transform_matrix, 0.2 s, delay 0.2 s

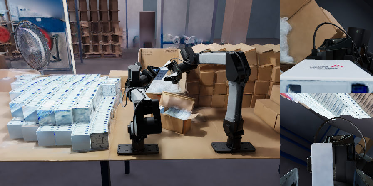R 276 85 309, -18 95 -25, -78 -30 -56, 66. L 241 140 318, 74 -67 11, -46 -38 81, 85. Camera -912 252 664, 93 -3 -37, -3 -100 0
right matrix: 0.603 -0.776 -0.183 0.276 -0.095 -0.298 0.950 0.085 -0.792 -0.556 -0.253 0.309; gripper: 0.066
left matrix: 0.496 -0.457 0.738 0.241 0.643 -0.378 -0.666 0.140 0.583 0.806 0.106 0.318; gripper: 0.085

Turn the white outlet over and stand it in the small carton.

right matrix: 0.602 -0.777 -0.183 0.277 -0.099 -0.299 0.949 0.086 -0.792 -0.553 -0.257 0.306; gripper: 0.067
left gripper: 0.044
